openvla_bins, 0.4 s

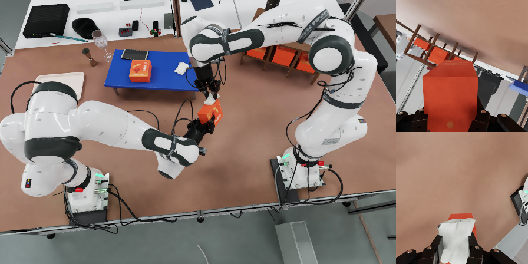R 64 -165 1065, 28 73 62, 80 18 -57, 37. L 50 -71 1066, 50 -68 53, -81 -15 57, 50. Camera 1136, -2 -43 -90

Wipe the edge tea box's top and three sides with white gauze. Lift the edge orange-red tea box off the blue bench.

128 128 128 129 128 127 0 128 128 127 128 128 128 28
